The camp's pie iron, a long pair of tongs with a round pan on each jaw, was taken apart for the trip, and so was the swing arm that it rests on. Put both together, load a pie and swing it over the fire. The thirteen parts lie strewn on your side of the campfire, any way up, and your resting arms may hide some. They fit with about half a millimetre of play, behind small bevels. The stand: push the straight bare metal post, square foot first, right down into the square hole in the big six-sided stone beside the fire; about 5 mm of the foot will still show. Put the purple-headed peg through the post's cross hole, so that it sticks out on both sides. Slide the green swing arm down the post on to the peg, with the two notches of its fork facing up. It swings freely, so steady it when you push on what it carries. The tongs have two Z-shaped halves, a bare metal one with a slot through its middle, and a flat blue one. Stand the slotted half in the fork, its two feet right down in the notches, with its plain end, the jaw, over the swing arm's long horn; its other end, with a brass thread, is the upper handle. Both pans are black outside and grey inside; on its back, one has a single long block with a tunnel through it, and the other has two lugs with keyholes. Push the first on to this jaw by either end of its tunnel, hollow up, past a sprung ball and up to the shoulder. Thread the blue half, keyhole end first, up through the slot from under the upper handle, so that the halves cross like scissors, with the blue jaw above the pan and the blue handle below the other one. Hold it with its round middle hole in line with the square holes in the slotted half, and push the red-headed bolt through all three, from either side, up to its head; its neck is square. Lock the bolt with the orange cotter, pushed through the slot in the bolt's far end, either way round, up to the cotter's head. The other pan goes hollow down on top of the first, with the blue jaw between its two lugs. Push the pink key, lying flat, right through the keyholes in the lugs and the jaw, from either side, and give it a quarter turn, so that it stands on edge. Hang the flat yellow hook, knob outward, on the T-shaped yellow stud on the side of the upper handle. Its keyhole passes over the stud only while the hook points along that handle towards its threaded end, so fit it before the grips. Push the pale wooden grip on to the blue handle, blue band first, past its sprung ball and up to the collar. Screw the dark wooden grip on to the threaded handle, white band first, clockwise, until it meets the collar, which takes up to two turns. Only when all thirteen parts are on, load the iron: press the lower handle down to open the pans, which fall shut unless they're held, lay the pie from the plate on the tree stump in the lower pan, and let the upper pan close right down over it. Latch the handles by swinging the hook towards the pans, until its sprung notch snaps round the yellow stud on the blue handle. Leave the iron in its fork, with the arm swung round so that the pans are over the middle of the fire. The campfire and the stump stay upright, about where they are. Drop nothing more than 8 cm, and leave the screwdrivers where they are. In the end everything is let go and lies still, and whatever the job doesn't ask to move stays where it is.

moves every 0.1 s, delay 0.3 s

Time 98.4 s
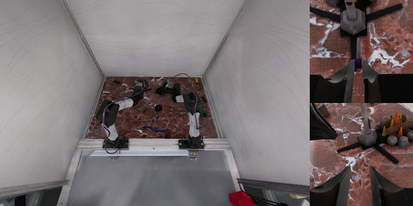C559 R505713420405498530529513595029 L472721412505554584600499495010

R476495506508490507500 L497495504502498500491
R479495505507491506500
R484495502505493504500
R487498503503495503500
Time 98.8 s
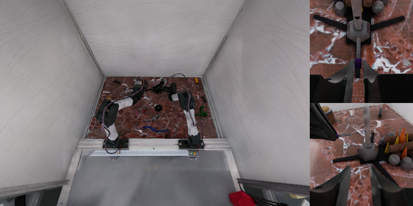C559 R498715425402489519518507598029 L470717415502550586600499499010

R489500503502496502500
R489502505502496502500
R489504505502496502500
R489506505501496502500 L500502499
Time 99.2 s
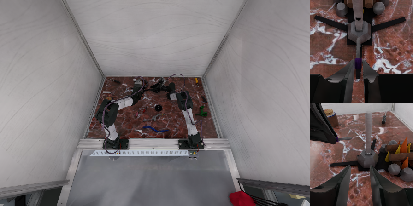C559 R495715427402485513512503599029 L470717415501550587600499499010

R490505504501497501500 L500503499
R491502502 L500503499
R492500500 L501503499
R493499499 L501503498
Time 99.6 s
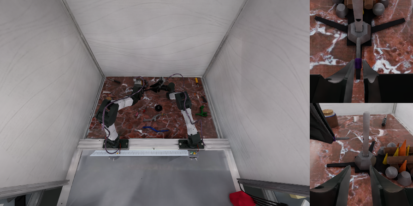C559 R494716429402483510510500600029 L470716416501550587600499499010

R493499500 L501502498
R493499500 L501502499
R493499500 L501502499
R493500500 L501502499
R495502500 L501501499
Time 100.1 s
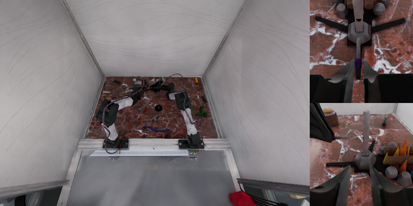C559 R493716429402483509509500600029 L470717416501550587600499499010

R498503500 L501501499
R500503501
R502501502
R502500502
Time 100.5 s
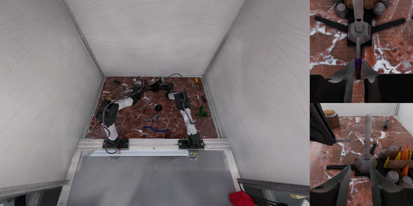C559 R491716429402483507507499600029 L470717416501550587600499499010

R502501502
R501500502
R501500502
R501500502
R501499502
R501499502
